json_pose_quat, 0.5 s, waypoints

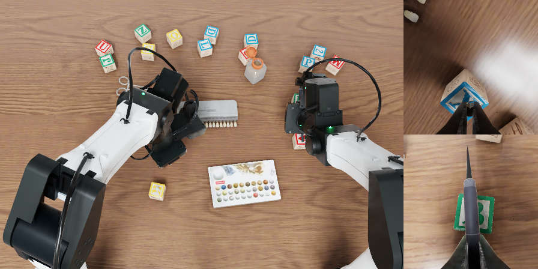R 411 -218 41, 62 -2 -79, -5 -100 -1, 8. L 307 91 52, 3 -10 -99, -84 -54 3, 7. Camera 21 36 910, 35 -2 -93, -1 -100 2
{"right": {"position": [0.411, -0.218, 0.041], "rotation": [0.004, 0.945, -0.024, 0.327], "gripper": 0.008}, "left": {"position": [0.307, 0.091, 0.052], "rotation": [0.037, 0.877, -0.477, 0.038], "gripper": 0.007}}

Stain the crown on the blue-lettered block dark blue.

{"right": {"position": [0.401, -0.220, 0.030], "rotation": [0.008, 0.949, -0.023, 0.314], "gripper": 0.000}, "left": {"position": [0.310, 0.096, 0.051], "rotation": [0.025, 0.879, -0.474, 0.037], "gripper": 0.000}}
